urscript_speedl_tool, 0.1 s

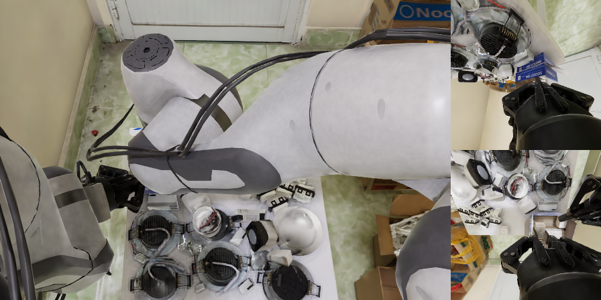R -102 724 390, 0 100 8, -100 0 0, 21. L -174 767 356, 53 63 57, -73 0 68, 0. Camera 848, 0 87 49, 100 0 0

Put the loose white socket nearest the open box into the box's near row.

speedl(in_tool([0.002, 0.053, 0.000, 0.00, 0.00, 0.00]), a=5) # right
rq_move(254) # right
speedl(in_tool([0.000, 0.000, 0.000, 0.00, 0.00, 0.00]), a=5) # left
rq_move(255) # left
